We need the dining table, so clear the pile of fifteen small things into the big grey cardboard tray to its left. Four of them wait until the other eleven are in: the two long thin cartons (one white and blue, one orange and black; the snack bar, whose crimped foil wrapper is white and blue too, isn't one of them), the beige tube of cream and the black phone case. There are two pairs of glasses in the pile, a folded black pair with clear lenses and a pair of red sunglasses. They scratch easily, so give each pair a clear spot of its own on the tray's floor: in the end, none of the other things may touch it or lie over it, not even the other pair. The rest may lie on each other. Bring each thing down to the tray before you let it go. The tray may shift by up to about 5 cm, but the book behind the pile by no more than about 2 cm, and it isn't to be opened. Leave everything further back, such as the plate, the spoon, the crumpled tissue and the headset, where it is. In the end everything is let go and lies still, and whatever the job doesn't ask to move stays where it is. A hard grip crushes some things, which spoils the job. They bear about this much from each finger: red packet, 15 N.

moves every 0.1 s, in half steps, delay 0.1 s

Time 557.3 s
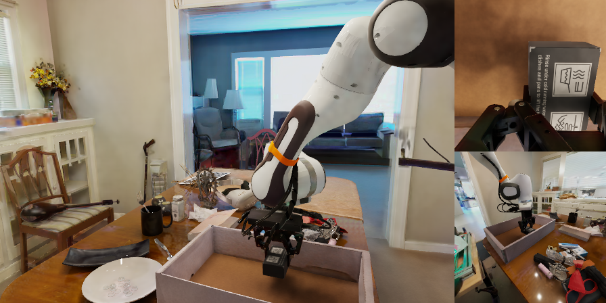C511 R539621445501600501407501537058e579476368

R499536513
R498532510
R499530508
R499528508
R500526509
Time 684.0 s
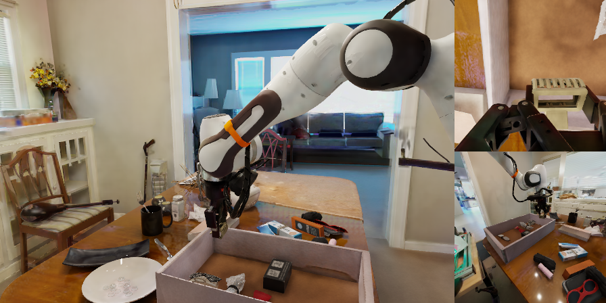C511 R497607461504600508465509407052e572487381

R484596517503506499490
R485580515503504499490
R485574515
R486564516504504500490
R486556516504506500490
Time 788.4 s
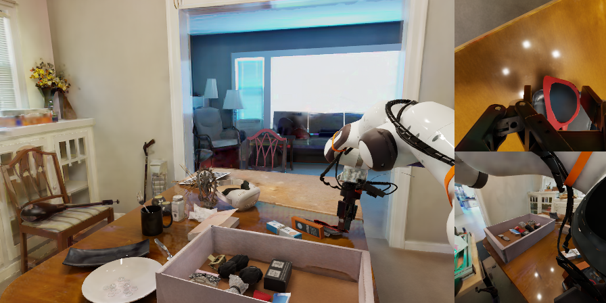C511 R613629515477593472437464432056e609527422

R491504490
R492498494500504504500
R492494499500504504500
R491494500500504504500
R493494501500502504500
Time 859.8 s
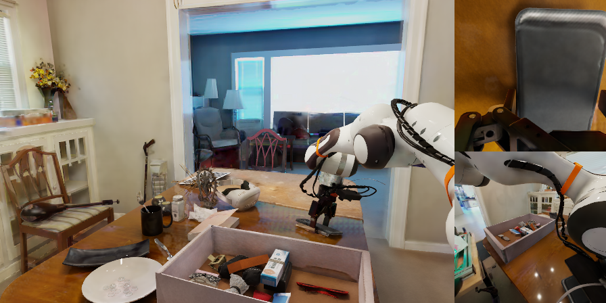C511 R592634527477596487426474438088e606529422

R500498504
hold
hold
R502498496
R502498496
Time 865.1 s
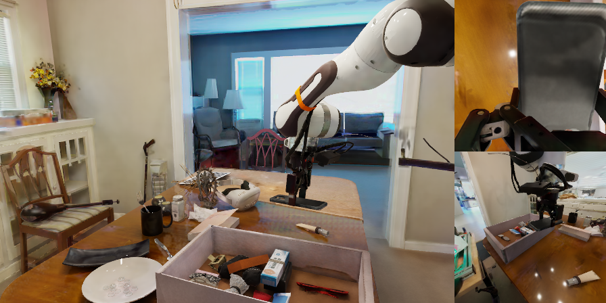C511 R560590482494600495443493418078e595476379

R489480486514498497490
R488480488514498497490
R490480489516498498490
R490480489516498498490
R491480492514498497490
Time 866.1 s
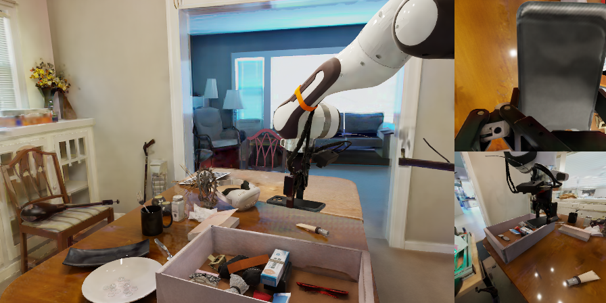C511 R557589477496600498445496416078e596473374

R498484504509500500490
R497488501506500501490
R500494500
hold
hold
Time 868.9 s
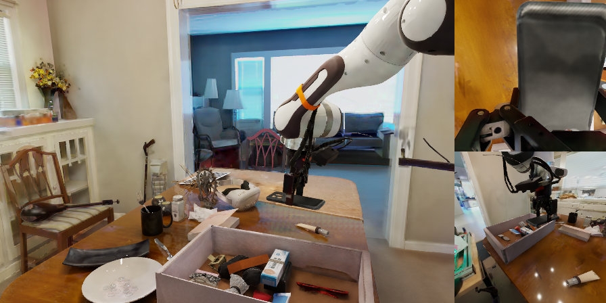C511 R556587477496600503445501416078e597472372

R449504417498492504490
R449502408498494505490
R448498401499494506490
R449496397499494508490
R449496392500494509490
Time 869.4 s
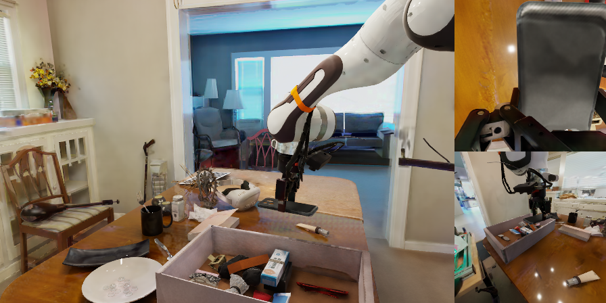C511 R548589467496600501450498414078e597471369

R463494414501498507490
R464496412501498507490
R463496410500498509490
R456498400499496508490
R466496418499496508490
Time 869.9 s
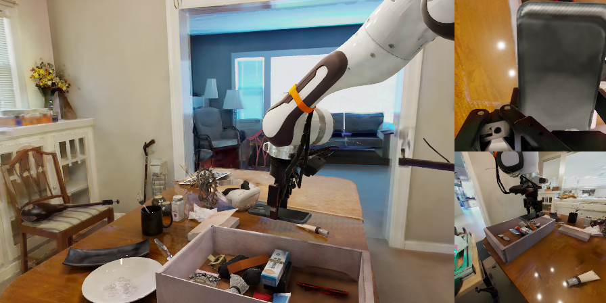C511 R539590455493600500453497412078e598469363

R463496414499496506490
R462496413500496509490
R456498402500496509490
R466498418501498507490
R465498415499498506490
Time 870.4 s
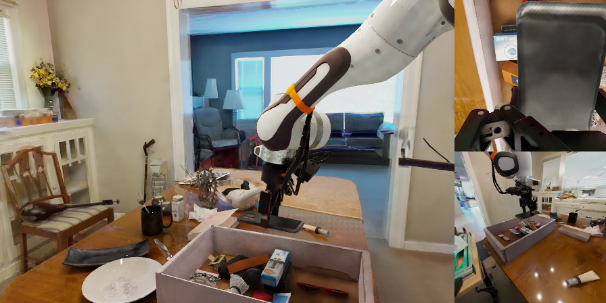C511 R531590442491600498457494410078e599468359

R464496412499498506490
R459498405499496508490
R469496421499498506490
R468504418499496508490
R468512418499496508490
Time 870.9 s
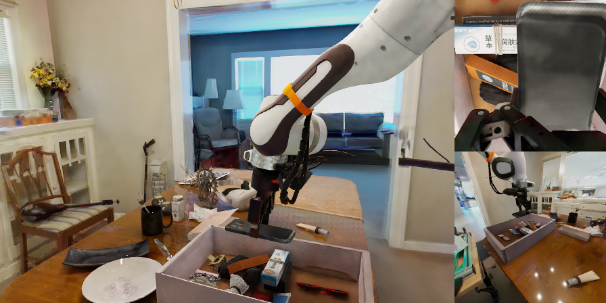C511 R523591430489599496461492408078e599467355

R463520410499494508490
R469544421499496506490
R480566437
R489584451
R493598471
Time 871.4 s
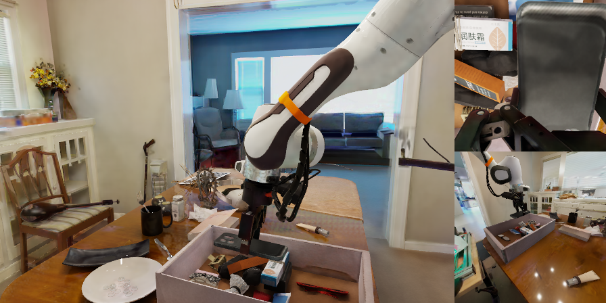C511 R516598418486599495464490407078e597468355

R492602483
R490596493
R493572495
R493560495
R492546494
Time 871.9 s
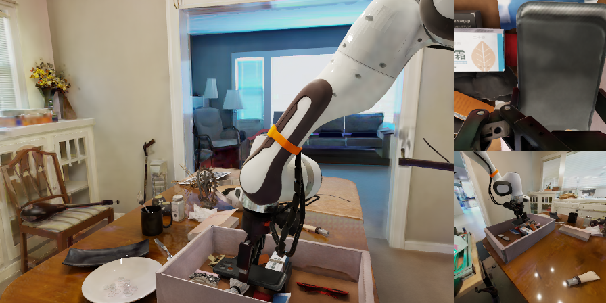C511 R516613417487599495463490408078e589471362

R490538493
R490532493
R494528493
R498524490
R500520489
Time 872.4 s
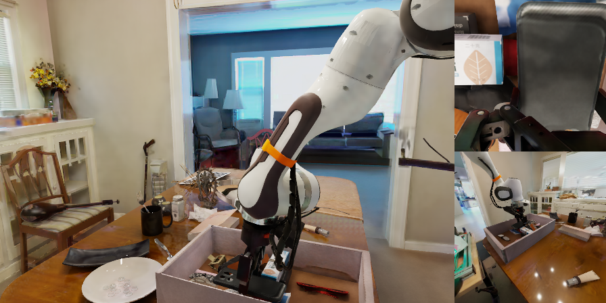C511 R516620417487599495463490408078e585473365

R501518487
R503514488
R502514490
R504514491
R504512491
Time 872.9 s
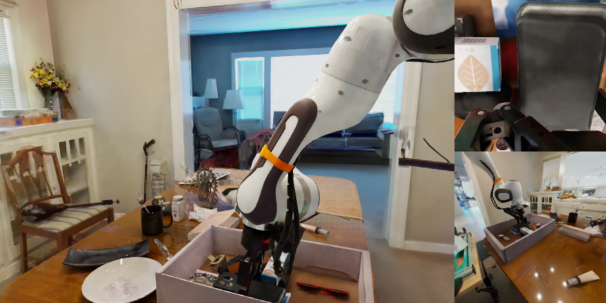C511 R516623416486599495463490408078e583474367

R504508491
R503506493501498503514
R503504493501498503510
R503502493501498503510
R503502493
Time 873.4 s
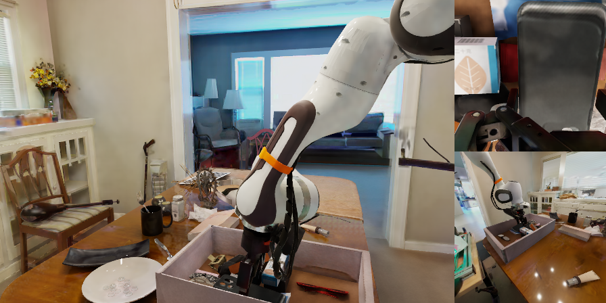C511 R516624416486599495463490408086e583475367

R505502493
R507502494
R506500496
R505500498
R503498499
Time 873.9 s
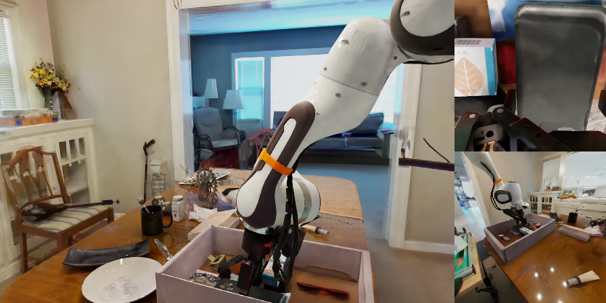C511 R516624415485599495464490407088e582475367

hold
R500496500
R500496500
R500496500
R500496500
R500496500
R500496500
R500496500
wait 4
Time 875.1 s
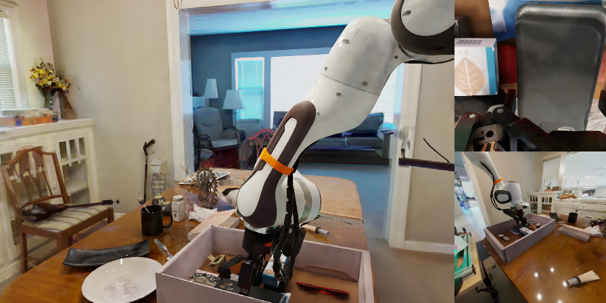C511 R516624416485599495464490407088e583474367

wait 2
R505478498
R506454501
R508422501
R513396501
R518368508
R523352512
R538378534500506496460
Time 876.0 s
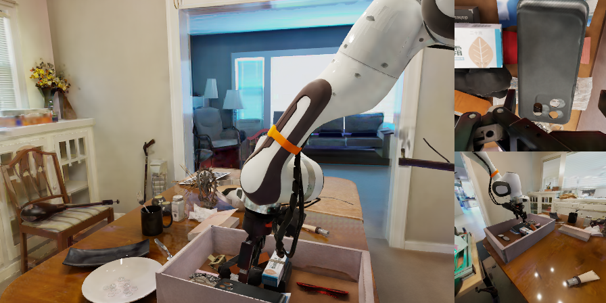C511 R516607417484599495465490407088e592469359

R548412556501510494460
R556446572500514491464
R558478582498514490473
R555494589498514490483
R551502592498514490492
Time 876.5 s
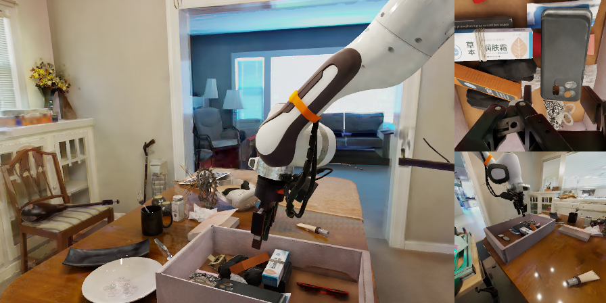C511 R525595426484599497459491409052e601466353

R534506572497510492500
R532508575497508492500
R533510580498508490500
R540510592498508490500
R533512578498506490500
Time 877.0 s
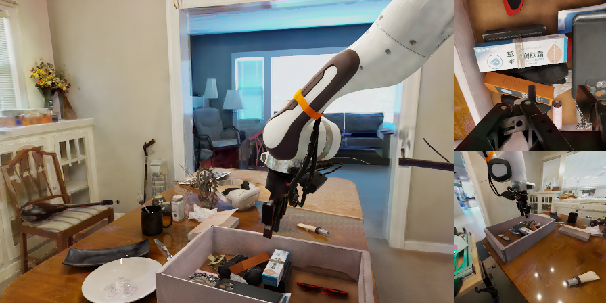C511 R533594438486599499452492413048e601467356

R536512581497506492500
R539512585497506492500
R544512594498508490500
R535512579498506490500
R538512582498506490500
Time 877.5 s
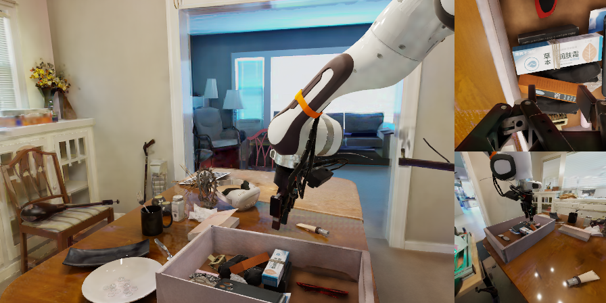C511 R541594451487599500446493416048e600468361

R539512585498506490500
R546512594498506490500
R539512580497504492500
R542514584495506491500
R543514587496506489500
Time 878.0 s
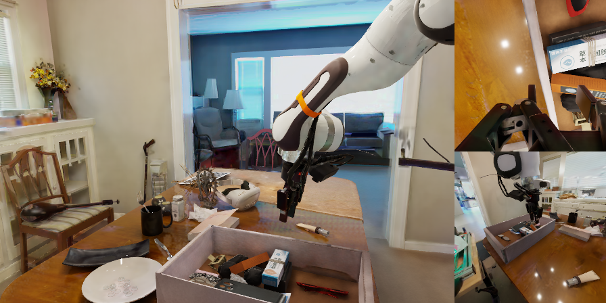C511 R549594463489599501442494419048e598470367

R547514597496508489500
R536514581498506490500
R540516583498506490500
R543518587496506489500
R550518596496508489500
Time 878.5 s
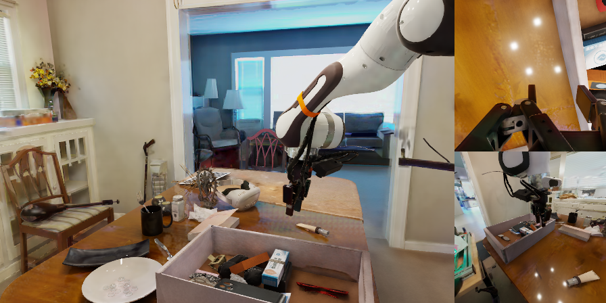C511 R556594475490600502437495423048e597473374

R541516581496506489500
R544522585496506489500
R543526587495506491500
R548530595496508489500
R540528579497506492500
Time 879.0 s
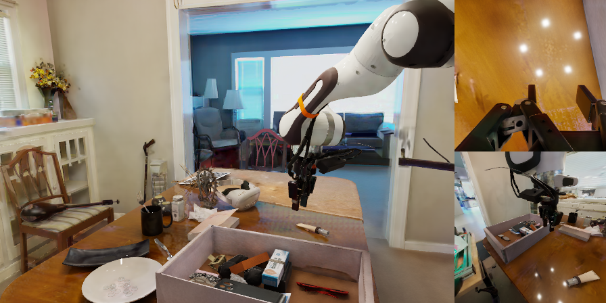C511 R564595487493600502432496427048e595477381

R541534581497506492500
R540538583495506491500
R545542592494508493500
R535536579496506494500
R536542581496506494500
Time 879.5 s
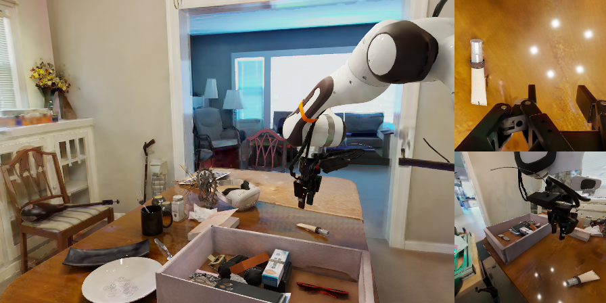C511 R572598499495600502428498431048e594483390

R538546582496506494500
R541548590494508493500
R532542575496506494500
R533544574496504494500
R529542569496504494500
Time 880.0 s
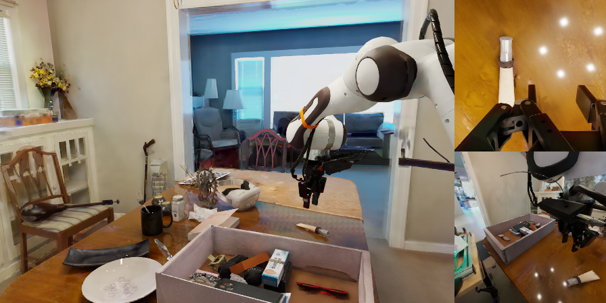C511 R579603511497600502424499435048e594490399

R527540564496504494500
R524538561495504496500
R521534553495504496500
R515530541495502496500
R513528536495502496500
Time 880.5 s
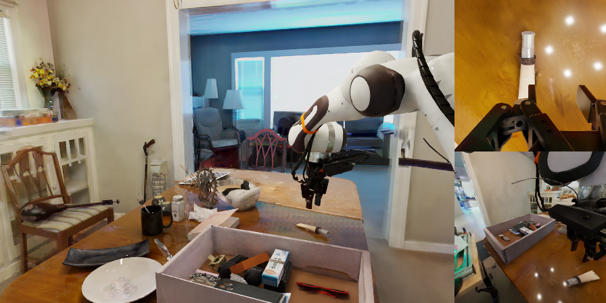C511 R584606519498600502422500437048e594497405

R508526532496502494500
R509526530496502494500
R509526528496502494500
R512526527495502496500
R512526527495504496500
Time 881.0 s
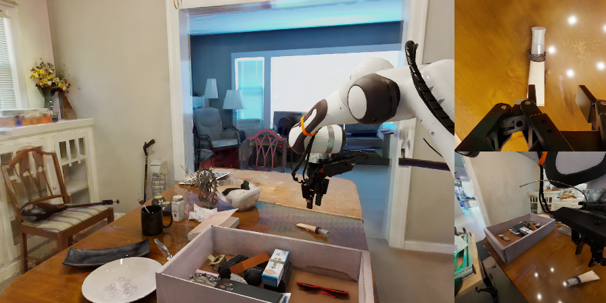C511 R586608522499600502422500437048e594501408

R510524522495504496500
R505522518
R501520513
R500518511
R500518509
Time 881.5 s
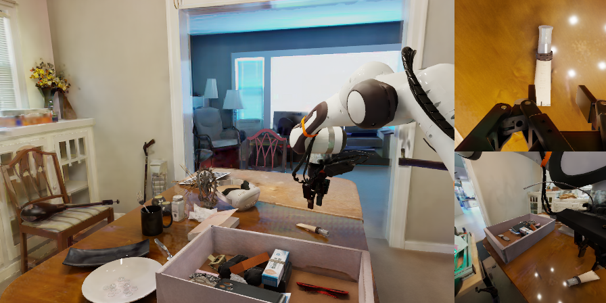C511 R587609524499600501421500438048e595504410

R500518509
R500518509
R500512509
R499506506
R498498504
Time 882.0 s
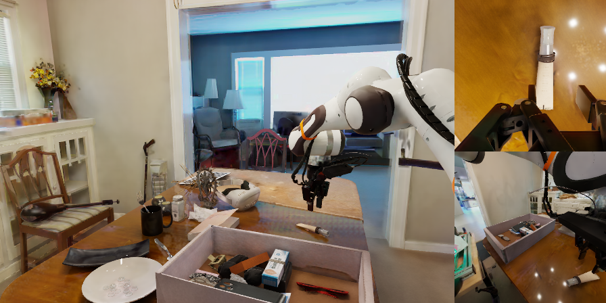C511 R588612525500600499421500439048e594506411

R498494499
R499494497
R500496496
R501498494
R501498494
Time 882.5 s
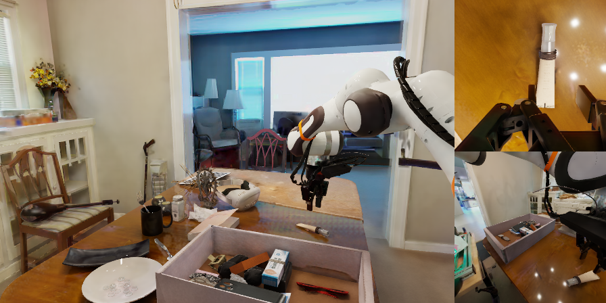C511 R587611526501600500421500439048e594507412

R501498494
R501498494
R501498494
R501498494
R501498494
R501498494
R501498494
R500498496
R499498497
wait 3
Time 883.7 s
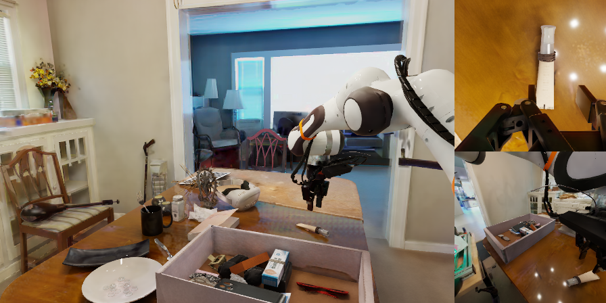C511 R587611525501600499421500439048e594507411

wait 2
R499518508
R497534516
R496560518
R497582521
R496572524
R499570528506498501500
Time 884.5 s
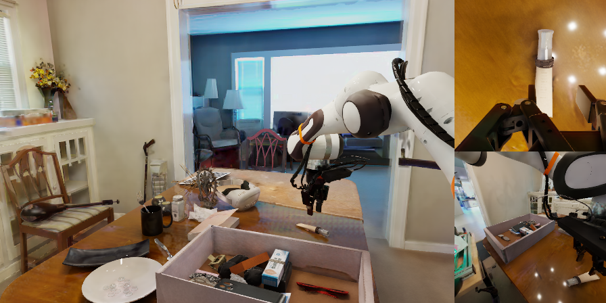C511 R587617524501600497421499439048e593509412

R497564531506498501500
R497546531506498501500
R497546531505498502500
R499542532505498502500
R499542532507498503500
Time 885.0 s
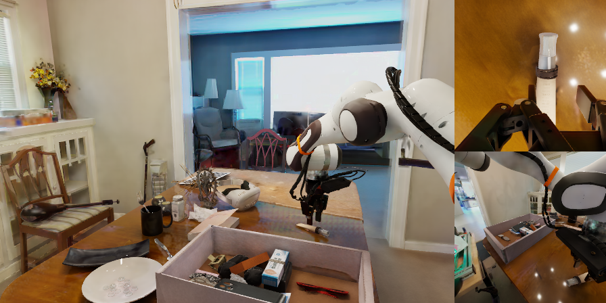C511 R587625524502600497421499439048e593513414

R499536532507498503500
R499534532505498502500
R500532530505498502500
R499530532505498502500
R499530528505498502500
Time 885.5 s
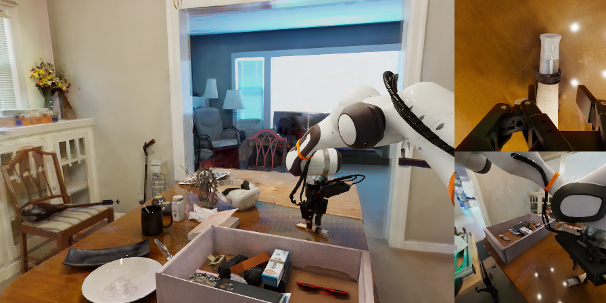C511 R587629524502600497420500439048e592515415

R501528522505498502500
R500526520505498502500
R502522521507498503500
R500518520505498502500
R500516520505498502500
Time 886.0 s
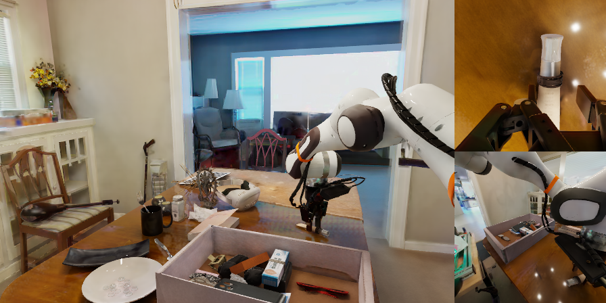C511 R587631524502600498420500439048e592516415

R501516518505498502500
R501516518505498502500
R501516518505498502500
R502514516
R501510512
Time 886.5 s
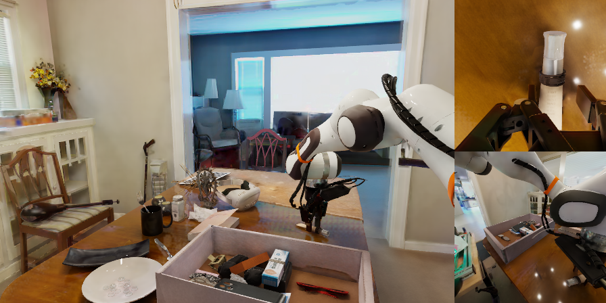C511 R587632525501600499420501439048e593516416

R500504511
R499500508
R497496507
R498496505
R498498504
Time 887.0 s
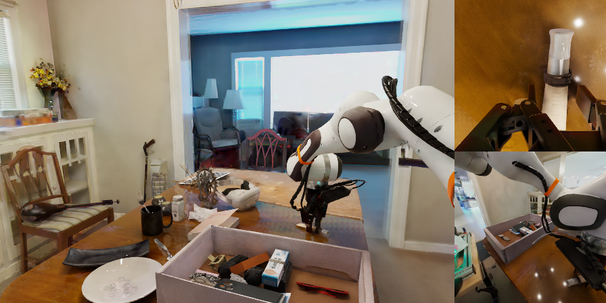C511 R587633526501600500421501439048e593517416

hold
hold
hold
hold
hold
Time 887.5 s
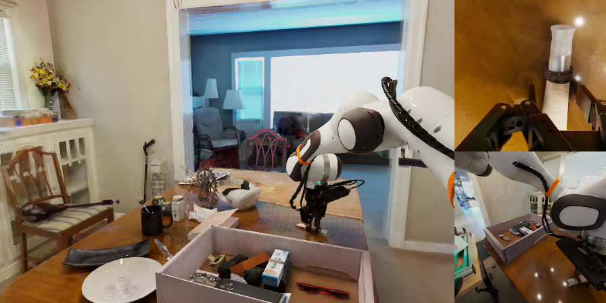C511 R587633526501600501421501439048e593518416

hold
hold
hold
R500498496
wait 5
R500498500500500500460
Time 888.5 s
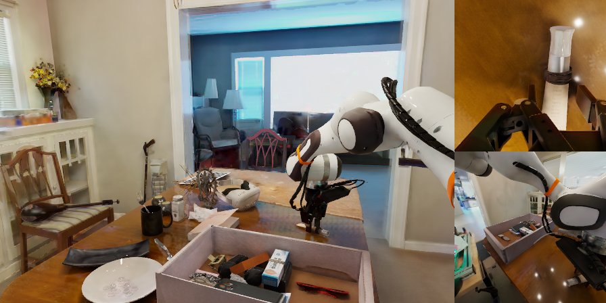C511 R587633526501600500421501439048e593518416

R500498500500500500460
R501498498500500500460
R501500498500500500465
R501500498500500500475
R501500498500500500475
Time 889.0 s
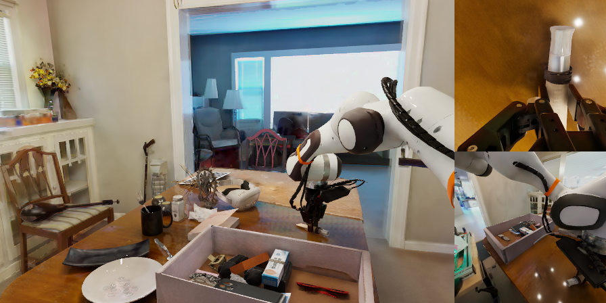C511 R587633526501600500421501439025e593518416

R501500498500500500476
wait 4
R501484498
R501470498
R501450498
R502432496
R502406495
R504388491
